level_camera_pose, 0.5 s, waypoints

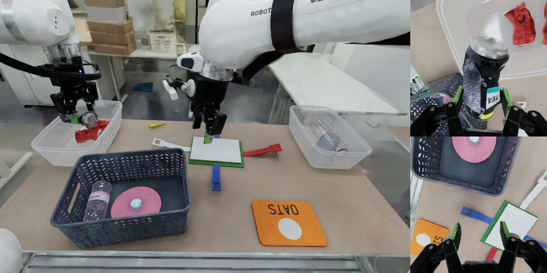R 7 343 452, -14 99 -6, -45 -1 89, 68. L -369 368 549, 4 99 -10, 29 9 95, 60. Camera 555, 3 61 79, 100 -5 0
R502586363486599494455499589068 L408592387504599490529509595060

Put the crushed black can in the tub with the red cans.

R480586355479597488423491563068 L395597397500598481504519598021
